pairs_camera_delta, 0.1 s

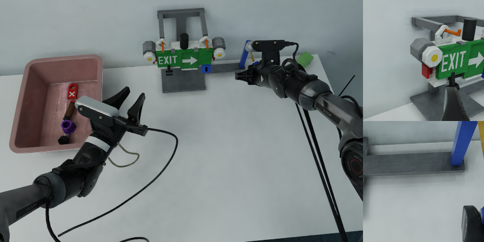R 213 -140 757, -6 -25 97, 100 -7 4, 18. L -113 -60 608, 43 -79 43, 90 38 -19, 36. Camera 703, 0 -45 -89

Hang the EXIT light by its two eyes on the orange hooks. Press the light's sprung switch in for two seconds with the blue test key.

R: position x=-1 y=-1 z=+1 rotation rx=-1.3 ry=+0.7 rz=+0.0 grip=-15 | L: position x=+0 y=+0 z=+0 rotation rx=+0.1 ry=+0.0 rz=+0.0 grip=+1
